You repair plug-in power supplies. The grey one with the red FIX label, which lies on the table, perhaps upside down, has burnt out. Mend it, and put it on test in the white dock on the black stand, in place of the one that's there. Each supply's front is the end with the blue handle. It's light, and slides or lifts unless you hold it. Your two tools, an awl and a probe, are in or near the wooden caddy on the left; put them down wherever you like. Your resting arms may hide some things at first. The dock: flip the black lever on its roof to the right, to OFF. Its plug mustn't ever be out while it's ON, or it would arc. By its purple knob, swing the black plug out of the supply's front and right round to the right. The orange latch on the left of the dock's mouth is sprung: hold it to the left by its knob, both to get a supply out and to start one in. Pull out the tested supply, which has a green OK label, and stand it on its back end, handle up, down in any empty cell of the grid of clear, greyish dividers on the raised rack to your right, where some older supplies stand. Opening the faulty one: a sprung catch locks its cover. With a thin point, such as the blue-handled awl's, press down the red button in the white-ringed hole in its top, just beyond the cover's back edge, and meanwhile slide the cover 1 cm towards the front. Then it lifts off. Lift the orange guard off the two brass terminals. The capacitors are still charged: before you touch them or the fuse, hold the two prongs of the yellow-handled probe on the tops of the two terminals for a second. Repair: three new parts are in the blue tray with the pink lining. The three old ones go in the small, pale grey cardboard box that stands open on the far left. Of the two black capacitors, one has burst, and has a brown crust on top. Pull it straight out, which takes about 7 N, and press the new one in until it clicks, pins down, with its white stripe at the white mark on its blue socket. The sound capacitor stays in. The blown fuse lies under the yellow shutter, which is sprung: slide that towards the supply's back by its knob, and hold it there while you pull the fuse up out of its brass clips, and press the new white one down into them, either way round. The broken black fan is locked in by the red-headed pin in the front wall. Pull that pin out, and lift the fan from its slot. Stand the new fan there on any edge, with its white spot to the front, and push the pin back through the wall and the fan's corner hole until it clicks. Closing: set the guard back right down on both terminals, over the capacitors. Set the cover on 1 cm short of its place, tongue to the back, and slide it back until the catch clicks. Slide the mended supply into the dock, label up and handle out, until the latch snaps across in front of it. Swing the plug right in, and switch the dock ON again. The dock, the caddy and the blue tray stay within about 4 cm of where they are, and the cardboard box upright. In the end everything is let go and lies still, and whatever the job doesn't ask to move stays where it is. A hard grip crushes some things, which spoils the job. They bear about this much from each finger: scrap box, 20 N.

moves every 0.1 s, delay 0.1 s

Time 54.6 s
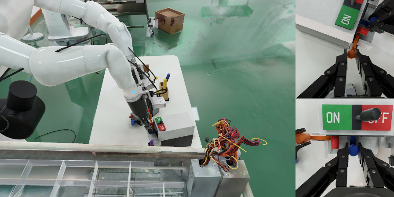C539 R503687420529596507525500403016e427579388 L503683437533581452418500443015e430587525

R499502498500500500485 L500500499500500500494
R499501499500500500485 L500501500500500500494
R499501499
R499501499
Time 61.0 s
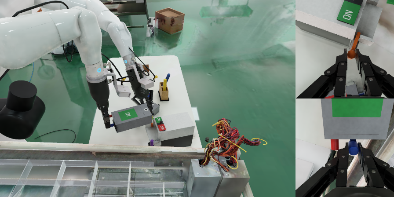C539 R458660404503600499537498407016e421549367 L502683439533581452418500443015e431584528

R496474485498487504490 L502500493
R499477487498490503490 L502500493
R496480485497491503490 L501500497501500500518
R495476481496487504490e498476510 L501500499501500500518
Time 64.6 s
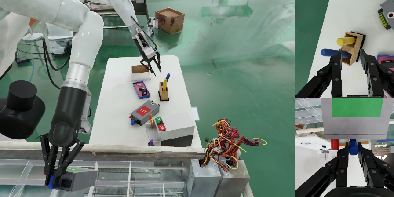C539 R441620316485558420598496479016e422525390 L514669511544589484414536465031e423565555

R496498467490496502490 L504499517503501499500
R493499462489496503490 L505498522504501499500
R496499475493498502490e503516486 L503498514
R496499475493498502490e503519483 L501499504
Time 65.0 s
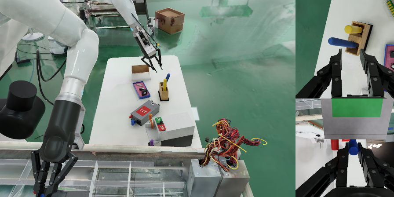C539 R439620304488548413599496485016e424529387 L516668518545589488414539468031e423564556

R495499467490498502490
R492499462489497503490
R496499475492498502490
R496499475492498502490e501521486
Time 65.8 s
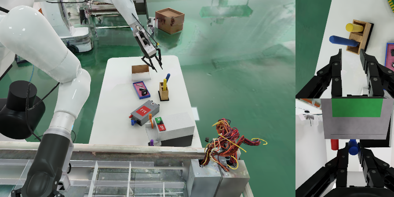C539 R436621280494525403600497493016e426548377 L516668519545589488414539468031e423564556

R497498470491497501490
R493499470490498503490e495532483
R496498476492498502490e493527484
R496497485495499501490
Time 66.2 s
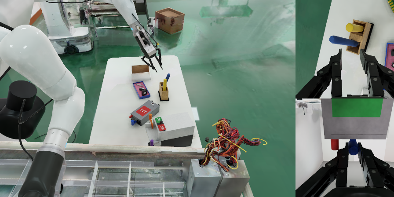C539 R435621270497515401600499497016e425557373 L516668519545589488414539468031e423564556

R498497488496499500490
R499496487495499500490
R497497487496499501490
R498497490497499501490
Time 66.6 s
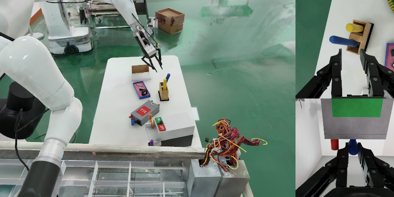C539 R435621265499509400600499498016e423563370 L516668519545589488414539468031e423564556

R499497491497500501490e495511492
R499498491497500500490e494512492
R497497491497500500490
R498497492496499501490
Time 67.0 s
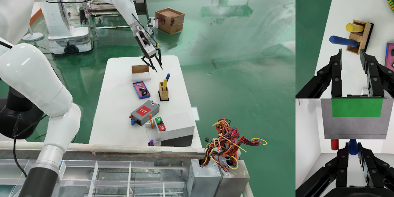C539 R434621261499507400600500499016e422566368 L516668519545589488414539468031e423564556

R499497495
R499497497
R500496498
R500497499
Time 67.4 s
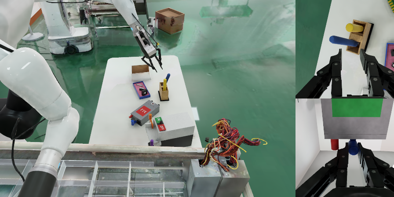C539 R434621260500504400600500500016e421569367 L516668519545589488414539468031e423564556

R500497499
R500497499
R501497499
R500498500
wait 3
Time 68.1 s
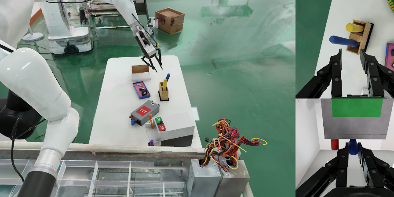C539 R434620259500503400600500500016e421570368 L516668519545589488414539468031e423564556

hold
R501514501 L500500500511521497500
R501528502499500499490 L500500500521542494500
R500537502 L500500500523545493500
R500532502 L500500500520539494500
R500521501 L500500501514527496500
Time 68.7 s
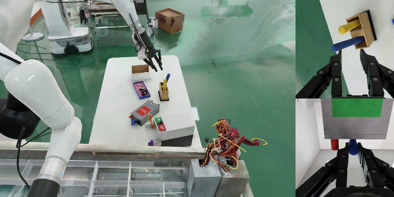C539 R434630260500502400600500500016e420580370 L515668519545588488417547531031e423563556

R500511501e495512499 L501500500516530495500
R500503500e496505497 L500500500522543494500
R499503499 L500500500524547493500
R499503500 L500500500524547493500
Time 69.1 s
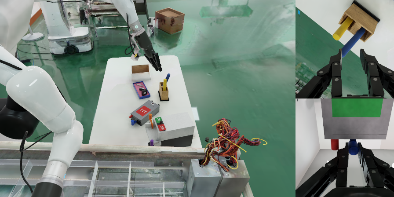C539 R434633260500502400600500500016e419584371 L516668519546588488454535582031e423562556

R499503500 L500501500524546493500
R499503500 L501500500524546493500
R499503500 L503506503514530495500
R499503500 L505510505503511497500
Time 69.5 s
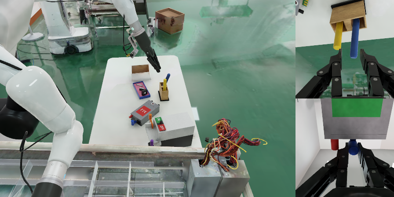C539 R434633260500502400600499500016e419584371 L516669520547588487521503598031e423562556

R499502500 L504512508500505498500
R499502500 L502507504500503499500
R500502500 L502505503500502499500
R500502500 L503505502501504498500
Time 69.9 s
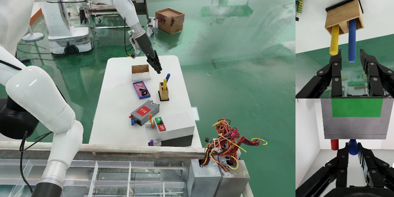C539 R434633260500502400600499500016e419584371 L518672522548587485529501596031e422565557

R500502500 L503507504501503498500
R500502500 L503506504500503499500
R500502500 L503506504500503499500
L503506503500503499500
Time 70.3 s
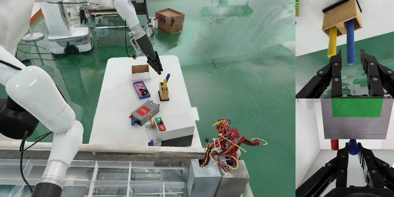C539 R434633260500502400600499500016e419584371 L519674523549586483535499594031e421567558

L501504501
hold
hold
hold
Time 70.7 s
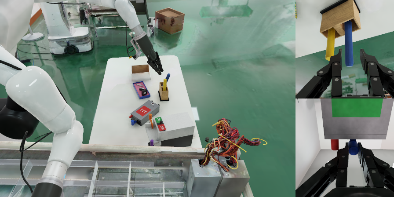C539 R434633260500502400600499500016e419584371 L519676524549585482537498593031e421569557

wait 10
R500502501500500500514 L505512498
R500501501500500500513 L511523495500499500500
R500500501500500500511 L512529491
R502491499 L514528490499499500500
R502484500 L513525492
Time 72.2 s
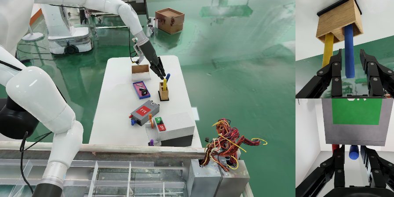C539 R434636260500504400600499500027e419584371 L524685523549585483537498593031e424575550

R501477502 L511522493
R500472511500501500540 L506512494499499500469
R500471520501501500540 L500504496499499501469
R501479516500500500540 L500499500500500500482
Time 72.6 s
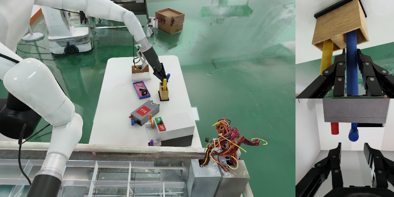C539 R434627263499504400600500499048e421576370 L528692520549585482536499593019e427581541

R502491522507501501540 L500499500500500500483
R501498531514502501531 L500500501500500500483
R504494524510501499518 L500500501500500500483
R501498524510504501506e507463514
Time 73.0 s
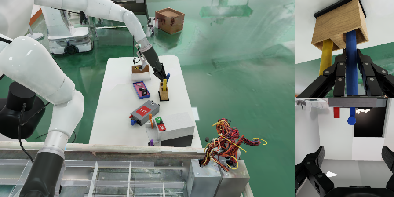C539 R435624273498514401600501498094e423563370 L528691520549585482536499593018e427581541

R500501532514506503500e507457519
R506498523509503500500
R503500522510503500500
R501503530516504503500
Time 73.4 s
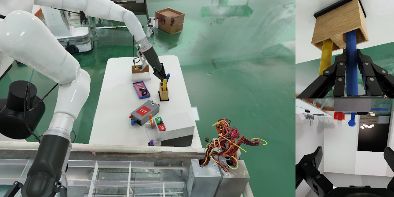C539 R435624284492530405600505493099e424547374 L528691520549585482536499593018e427581541

R504500535518503500500
R502501535518503499500e487457502
R501502535518502500500e484458502
R504500533517500499500
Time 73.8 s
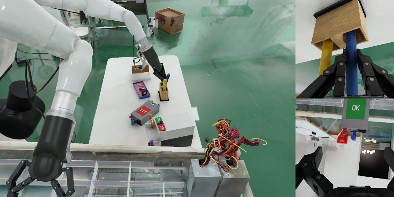C539 R435625296487551415599510491099e421533374 L528691520549585482536499593018e427581541

R502500520511500499500
R500501517509501499500
R500502519509500499500e489482500
R501500518508500498500e489481501
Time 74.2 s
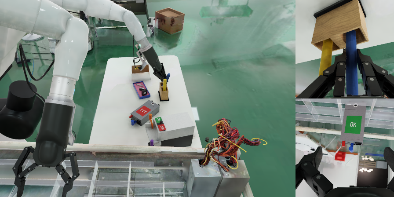C539 R436626308488567427599511494099e415523372 L528691520549585482536499593018e427581541

R500499514507499499500
R500499508504500499500
R500500507504500499500
R500501508504500500500
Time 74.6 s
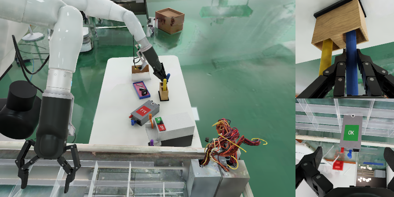C539 R437626313490573433599510496099e411518372 L528691520549585482536499593018e427581541

R500500507503500499500e496492503
R499500507503500499500e496491504
R500499507503500500500
R500499506503500500500
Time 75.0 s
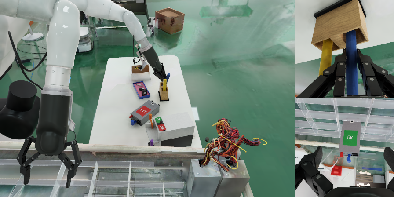C539 R437626316490577437599510497099e409516372 L528691520549585482536499593018e427581541

R500499503
hold
hold
hold
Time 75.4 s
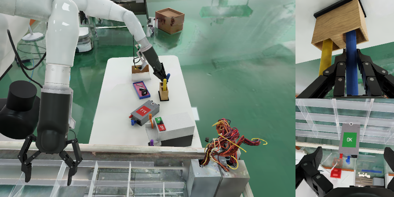C539 R437626318491578438599510497099e408515371 L528691521549585482536499593018e427580542

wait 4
R501500513506499499500 L500486500
R502501525511499498500 L500471500
R503501532514499497500 L502464500
R503501535516498497500 L501466500
R502501526512499497500 L500476500
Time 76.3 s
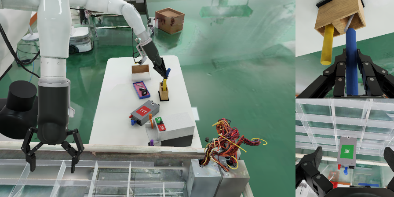C539 R438626328494587452600508502099e403512367 L527681521549585482535499594018e427574547

R502502525511499498500 L495475500499501500490
R503503532513496498500 L487471501
R505502530512497498500e488497492 L490471503499502500490
R506505529510495499500e493499495 L484484500497506501490
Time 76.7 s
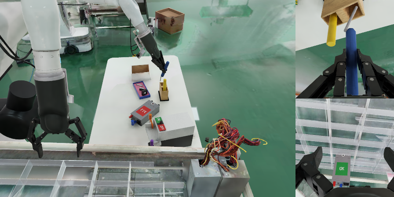C539 R439627341498595468600505507099e397512361 L525670521549585481537500593018e424567553

R508506531510493498500 L476493496493507502490
R508507532510492498500 L475496497493506502490
R509508531508491499500 L475497497493507502490
R510510533507489500500 L475498494492508502490
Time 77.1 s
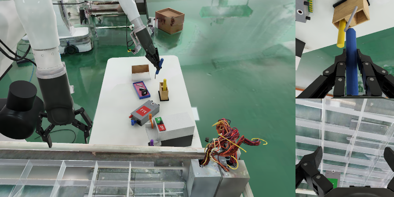C539 R441630353502598482598501518099e394512358 L516666521544584470547507588018e419567560

R509510530506489500500 L477499496492506503490
R509510529506489500500 L477499496492506502490
R510512531506487500500 L475497494491507502490
R510511527505489500500 L477499496493506502490
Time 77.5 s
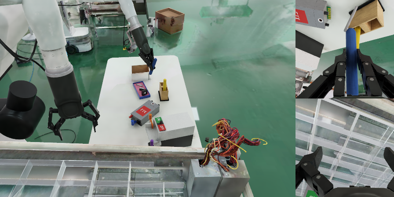C539 R445633364504599490594499533099e396514358 L507666519539582458556515582018e416569563

R510511526504488500500 L480498494493506501490
R512512529503486499500 L479497494492507501490
R510510525503489499500 L483498495494504502490
R510511524502488500500e513512502 L493498493496501501490
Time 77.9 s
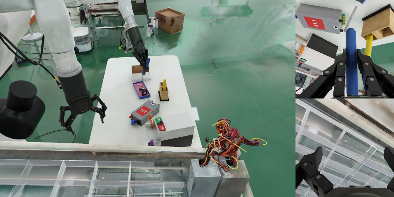C539 R449638378506600498586496552099e401518359 L496666519532578446564524573018e416572563

R512513528502486499500e516514504 L499498495
R510511523502488499500 L500499497
R510510523502488499500 L501498497
R513512528502486498500 L501498497
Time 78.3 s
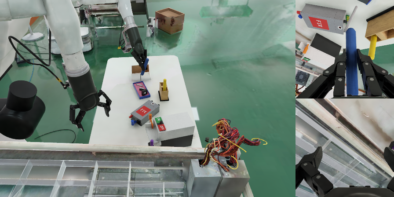C539 R453643388507600503575493566099e406522360 L495666518531577444565526572018e416573563

R511511524502489498500 L501498497
R510511523502488498500 L501499497
R512513527502485498500
R509511524501488498500
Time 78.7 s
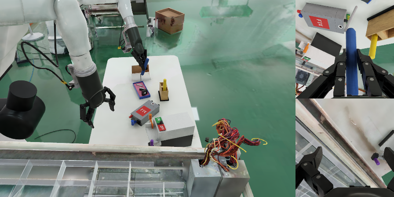C539 R458647398509599507560489579099e410525363 L495666518531577444565526572018e416573562

R510510523501489498500
R512512528502486497500
R511511524502489497500
R510511523501488497500
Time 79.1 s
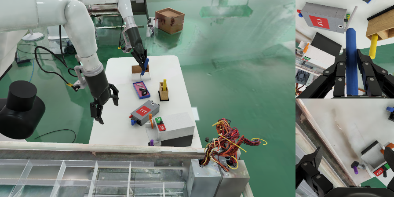C539 R462651409511599512544485588099e414529366 L495666518531577444565526572018e416573562

R512513528501485496500
R510511524501489497500e509515505
R510512522501489496500e509516504
R512515526501486495500
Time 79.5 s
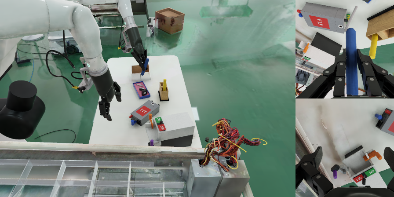C539 R466656419513598515527481594099e418534369 L495666517531577444565526572018e416573562

R508512522501489496500
R509512522501488496500
R512515526501485494500
R509512521501490496500
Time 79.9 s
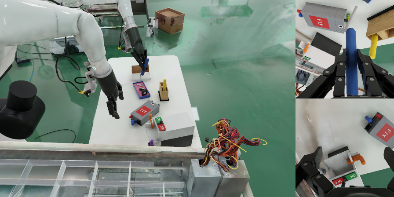C539 R470661428517597520507479597099e421539372 L495666517531577444565526572018e416573562

R508512521500489495500
R513515526500485493500
R507513521501489496500e506519504
R508513519501490495500e505521503
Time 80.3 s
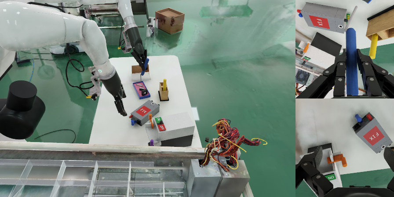C539 R474666438520595524488478597099e424544375 L495666517531577444565526572018e416573562

R512516523500486493500
R507513518500490495500
R508512520500490495500
R511517524499485493500
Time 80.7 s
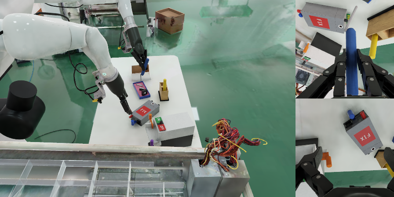C539 R478671445524593528471480593099e426551377 L495666517531577444565526572018e416573562

R506514518500490495500e504520506
R508514518500491494500e503522505
R512517523499486492500
R506513518499490495500
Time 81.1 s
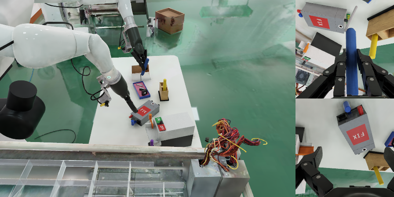C539 R482677453527591531453484587099e428559380 L495666517531577444565526572018e416573562

R507512519500491495500
R512518524499486491500
R506515518499491495500
R505513516499491495500e500520508
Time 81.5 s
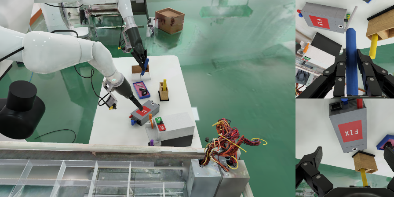C539 R486683462530589535438490578099e429566384 L495666517531577444565526572018e416573562

R509513518499490493500e499524508
R505516518499491494500
R504507512499495497500
R502508506500497498500
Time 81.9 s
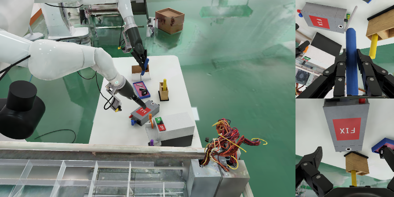C539 R488688468533587538428497570099e428573387 L495666517531577444565526572018e416573562

R502512504
R500515502499498499500
R500511503
R500509504e497515502
